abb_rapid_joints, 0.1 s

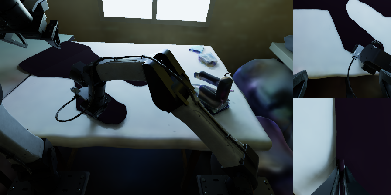R joints 60 146 127 -56 0 0, 278 203 22, 12 21 -97, 86 -50 0, 8. L joints 13 76 98 -84 7 12, 273 315 325, 48 -1 -87, -1 -100 0, 98. Camera -219 -2 542, 77 0 -64, 2 -100 2
T_ROB_R: MoveAbsJ [59.8,145.7,126.5,-56.4,-0.1,-0.3], vmax, fine, tool0;
T_ROB_R: g_MoveTo 8.5;
T_ROB_L: MoveAbsJ [13.4,76.2,98.4,-83.9,6.8,12.2], vmax, fine, tool0;
T_ROB_L: g_MoveTo 98.2;

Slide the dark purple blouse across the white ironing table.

T_ROB_R: MoveAbsJ [60.7,148.6,133.4,-58.9,1.1,5.0], vmax, fine, tool0;
T_ROB_R: g_MoveTo 0.0;
